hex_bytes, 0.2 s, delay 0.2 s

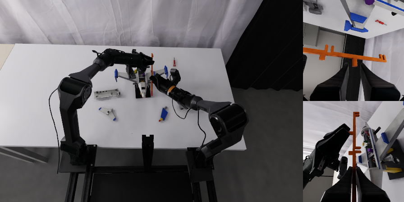R 25 713 536, -65 25 72, 37 93 0, 7. L 10 691 635, 87 40 28, -36 14 92, 22. Camera 918, 2 87 49, 100 -2 0

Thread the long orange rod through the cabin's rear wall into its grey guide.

800800800800800800FFF8097F8804800800800C5F
